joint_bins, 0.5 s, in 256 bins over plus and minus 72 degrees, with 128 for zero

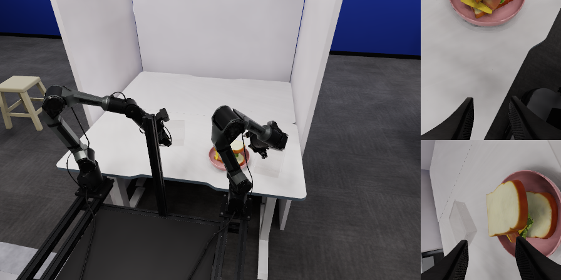R joints -55 70 -26 62 70 -49, 237 -324 195, 68 49 -54, -29 -50 -82, 44. L joints -57 76 -46 -3 31 3, 165 21 196, 27 -49 -83, -87 -50 1, 33. Camera -754 -336 912, 79 14 -59, 18 -98 0

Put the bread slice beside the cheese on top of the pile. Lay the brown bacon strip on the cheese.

128 128 128 128 128 128 114 128 128 128 128 128 128 89
